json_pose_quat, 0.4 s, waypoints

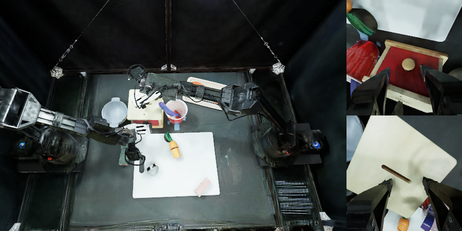R 181 88 124, 17 11 -98, 54 -84 0, 50. L 86 111 76, 44 -36 -83, 3 92 -38, 50. Camera -239 9 919, 40 -3 -91, -3 -100 1
{"right": {"position": [0.181, 0.088, 0.124], "rotation": [0.030, -0.954, -0.282, -0.100], "gripper": 0.050}, "left": {"position": [0.086, 0.111, 0.076], "rotation": [0.223, -0.028, 0.955, -0.194], "gripper": 0.050}}

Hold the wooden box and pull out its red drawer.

{"right": {"position": [0.181, 0.084, 0.112], "rotation": [0.028, -0.955, -0.279, -0.096]}, "left": {"position": [0.094, 0.110, 0.060], "rotation": [0.224, -0.027, 0.956, -0.189]}}
